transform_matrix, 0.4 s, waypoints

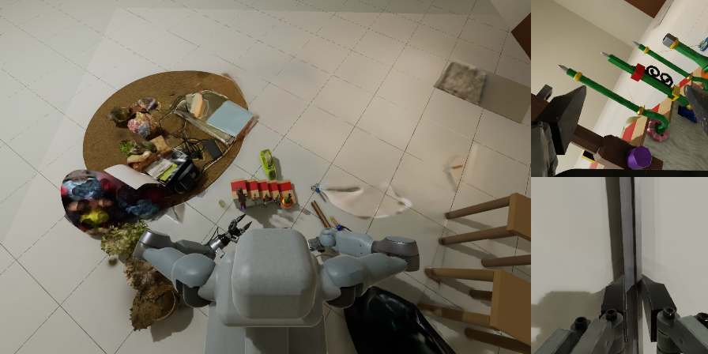R 175 -328 19, -5 -2 -100, 99 16 -5, 13. L 305 105 242, 67 -74 9, -32 -39 -86, 80. Camera 27 25 1453, 41 -1 -91, 0 -100 2
right matrix: -0.165 0.985 -0.049 0.175 0.986 0.165 -0.021 -0.328 -0.013 -0.052 -0.999 0.019; gripper: 0.013
left matrix: -0.675 -0.317 0.666 0.305 -0.547 -0.391 -0.740 0.105 0.496 -0.864 0.091 0.242; gripper: 0.080

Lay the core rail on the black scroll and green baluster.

right matrix: -0.167 0.985 0.034 0.196 0.985 0.166 0.040 -0.309 0.033 0.040 -0.999 0.076; gripper: 0.000
left matrix: -0.675 -0.318 0.666 0.305 -0.547 -0.391 -0.741 0.104 0.495 -0.864 0.090 0.242
